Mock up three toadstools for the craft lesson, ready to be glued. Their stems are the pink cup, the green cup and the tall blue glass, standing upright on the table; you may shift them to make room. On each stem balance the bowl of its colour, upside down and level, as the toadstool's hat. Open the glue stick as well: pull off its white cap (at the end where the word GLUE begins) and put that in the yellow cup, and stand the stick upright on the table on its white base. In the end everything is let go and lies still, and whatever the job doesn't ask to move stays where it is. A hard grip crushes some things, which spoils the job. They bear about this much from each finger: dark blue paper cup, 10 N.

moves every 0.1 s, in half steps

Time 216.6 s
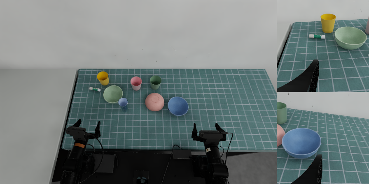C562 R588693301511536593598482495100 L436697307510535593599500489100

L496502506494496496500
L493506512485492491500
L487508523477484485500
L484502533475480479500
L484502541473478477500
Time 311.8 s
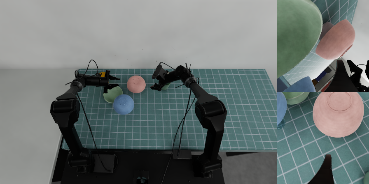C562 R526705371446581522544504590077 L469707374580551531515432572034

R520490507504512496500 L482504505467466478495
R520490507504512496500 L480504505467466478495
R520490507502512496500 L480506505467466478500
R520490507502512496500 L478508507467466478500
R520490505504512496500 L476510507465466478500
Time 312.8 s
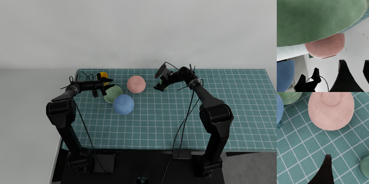C562 R531701369451583527553503585077 L460709374578546542468472590029

R520488505504512496500 L472522505465466476500
R522486505504514496500 L470520506465466476500
R522486505504514496500 L468522506465466476500
R522486505504514498500 L470526506465468478500
R520488507504512498500 L472526505469472480500
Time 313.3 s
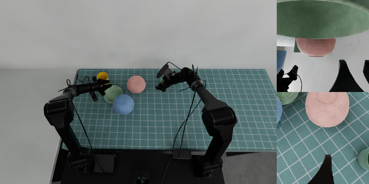C562 R534698367454584530558503581077 L454712374574545549445501583029

R519490509506512498500 L476524505473476483500
R517492509506510496500 L480522503477480487500
R517492509506510496500 L482520503481482489500
R514490507506510498500 L482520505481484489500
R514490507504510498500 L482520505483484489500
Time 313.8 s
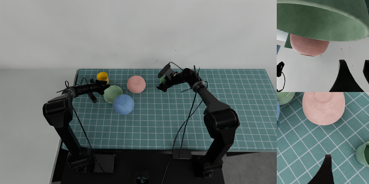C562 R536697366456584532562502579077 L451715374572546552436515575029

R515490509504508498500 L482520505483484489500
R513494511504506498500 L488516505488488493500
R511496509504506498500 L492514502492492494500
R507498510504504498500 L496512502494496496500
R507498510504504498500 L498512502496496498500
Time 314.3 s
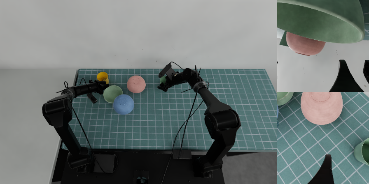C562 R537696366457584533563502578077 L449716375571547553433521572029

R505498510 L498510502496496498500
R505498510 L500510502
R505498510 L500508500
R502498508 L500506500
R500498504
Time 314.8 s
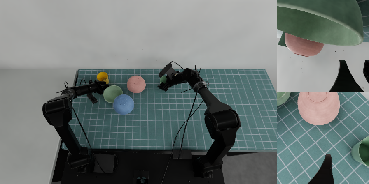C562 R538696367458584535564500577077 L448717375570547553432522570029

hold
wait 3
L502506498
L504514498
L504522496
L504524496
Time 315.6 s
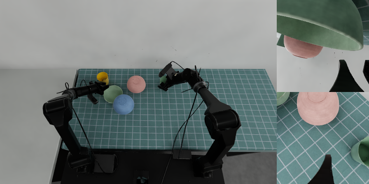C562 R538696367459584535564500576077 L448719375570547553431524569029

L506522496
L506514498
L506512498
L506512498
L508516498
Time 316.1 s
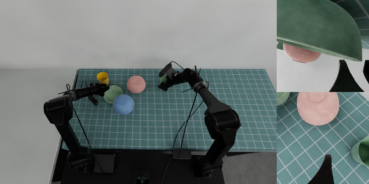C562 R538696367459584535564500576077 L449722374570547554431524569029

L508516496
L508510498502504500471
L506504498502504500471
L504500500502502500486
L506498500
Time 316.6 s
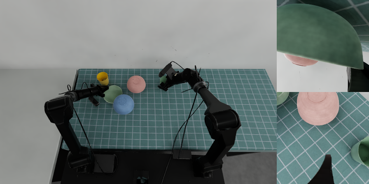C562 R538696367459584535564500576077 L449724374570547554431524569005

L506498500
L506498500
L504498500
L504498500
L504498500
L504498500
hold
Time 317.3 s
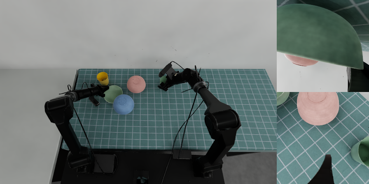C562 R538696367459584535564500576077 L449724374570547554432523569005

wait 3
L490496501
L480492499
L460486500
L442480503
L442468499505502512496
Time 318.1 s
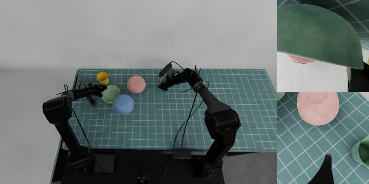C562 R538696367459584535564500576077 L446723374571547553432523570005

L450460495507504522496
L463448490512506533496
L468442492516504541496
L468440494518502545496
L468444492519500547496
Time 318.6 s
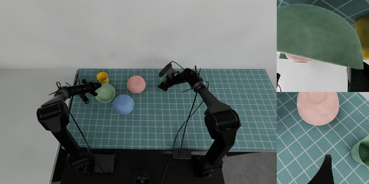C562 R538696367459584535564500576077 L438712372561557555433499575005

L472444492519500547496
L474442493521500547496
L474438495522500545496
L474434495524498545496
L476430497526498545496
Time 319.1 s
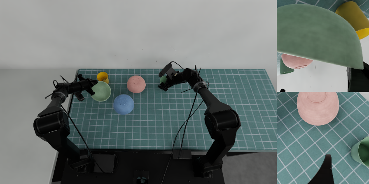C562 R538696367459584535564500576077 L435700370545563563440470574005

L476428497528498545496
L478424499530498544496
L480422501530498544496
L486418501532498544496
L488414503534498544496
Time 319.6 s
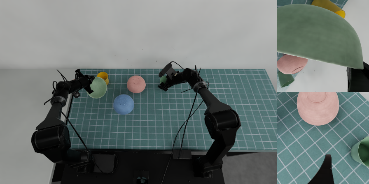C562 R538696367459584535564500576077 L434686370530560574453442567005

L494412502536498542496
L498410502538498542496
L506408500538500540496
L512408499540502540496
L524410499540506540496
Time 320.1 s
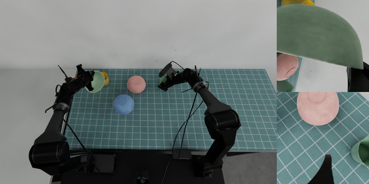C562 R538696367459584535564500576077 L439670369520548585473419552005

L532412498542506538496
L544422496540510538496
L552428495540512536496
L532446498530506528496
L538458498527508527496
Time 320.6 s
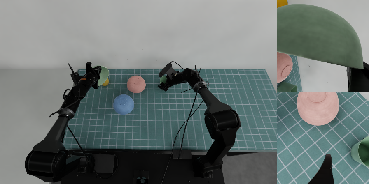C562 R538696367459584535564500576077 L451660368522534591495407536005

L550464495527510527496
L546468496523510525496
L550474493523512525496
L556478493523514525496
L556482495523514525496
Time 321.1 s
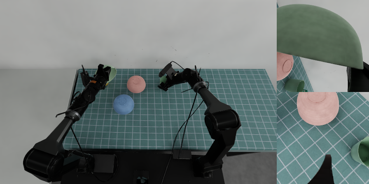C562 R538696367459584535564500576077 L463659366528529591511404527005

L560492493521514525496
L562504493521516525496
L566508492519516525496
L566512490519518523496
L565514486517518523496
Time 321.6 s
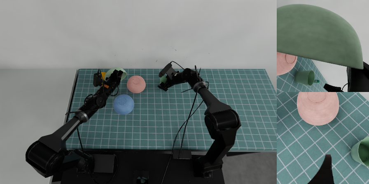C562 R538696367459584535564500576077 L480664362539528588530406516005

L565516484517518521496
L567518482519518523496
L565520482519518521496
L563522481519518521496
L563522479519518521496
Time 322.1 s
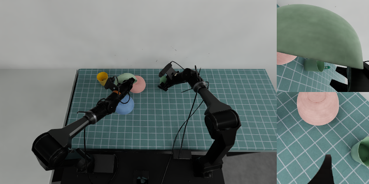C562 R538696367459584535564500576077 L495673356548530582545411506005

L563522475519520521496
L561524475519520519496
L559526473519520519496
L559526471521520517496
L558526469521522517496
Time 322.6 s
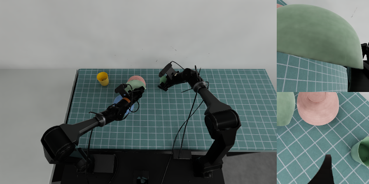C562 R538696367459584535564500576077 L509683349557534575557418494005

L558526469521522517496
L556528467521522515496
L556528465521522515496
L554530463521522513496
L554530463521522513496
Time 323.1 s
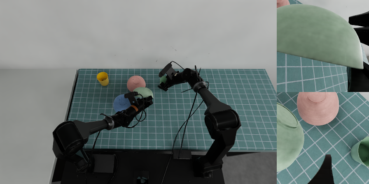C562 R538696367459584535564500576077 L520694340564538567565426480005

L554530461521522511496
L554532461521522509496
L554532461521522509496
L552534461520524507496
L554536465520522505496
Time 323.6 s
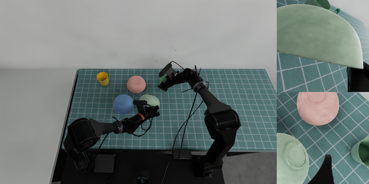C562 R538696367459584535564500576077 L530706330570541559567435465005

L554534469520520501496
L551528475518518497496
L543510486516514495496
L542496506515508487496
L539490520515502481496
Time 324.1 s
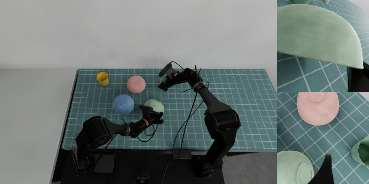C562 R538696367459584535564500576077 L537716325574540554566440455005

L535488524513500479496
L529490522509498481496
L523492519507498486496
L519496519505498488496
L515498517505498488496
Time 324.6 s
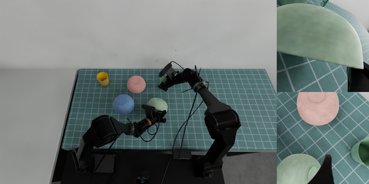C562 R538696367459584535564500576077 L542717328576532556562438452005

L515500515503498490496
L513504515501498490496
L509504514502498492496
L505504510500500494496
L500502508
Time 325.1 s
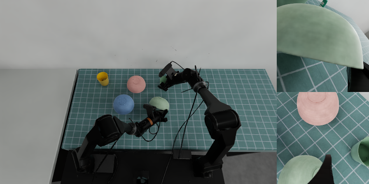C562 R538696367459584535564500576077 L544717330577528557560437451005

L498502506
L498504506
L498504506
L500502504
L498504502
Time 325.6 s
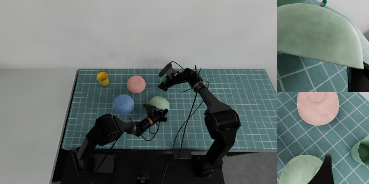C562 R538696367459584535564500576077 L545717330578527557558435451005

L498504502
L498504502
hold
hold
L500504498500500500514
L500502498500500500510
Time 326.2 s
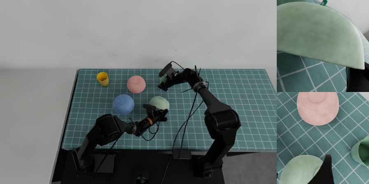C562 R538696367459584535564500576077 L544719330577528557559435452011

L500500500500500500506
L502484502
L502480502506500498500
L502482502506500498500
L502496494514502505500
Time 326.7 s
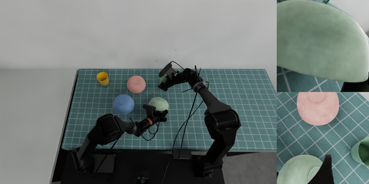C562 R538696367459584535564500576077 L544720330577529556559435452014

L501512484523506513500
L501526478529510520500
L501538476529510524500
L499542478529510524500
L499542480529510524500
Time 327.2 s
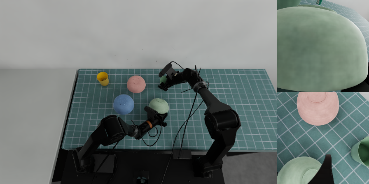C562 R538696367459584535564500576077 L544725327577530556563454438014

L499542482531510524500
L497542484531510524500
L497542486531510524500
L497538488529510522500
L497528490521508515500
